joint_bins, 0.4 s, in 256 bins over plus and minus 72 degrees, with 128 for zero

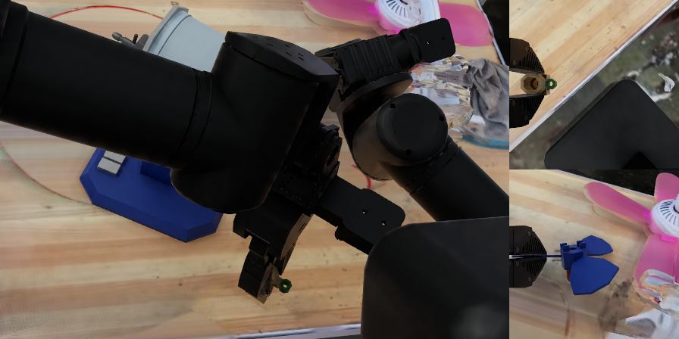R joints -34 -21 41 -89 -106 -25 -73, 603 -161 44, 55 -3 -84, -81 -28 -52, 3. L joints 76 157 69 -124 36 48 -50, 292 -23 103, -7 -12 -99, -74 68 -3, 26. Camera 4 201 850, 48 -26 -84, -16 -96 21

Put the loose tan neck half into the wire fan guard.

125 127 132 115 131 124 116 0 118 72 128 110 133 114 119 35
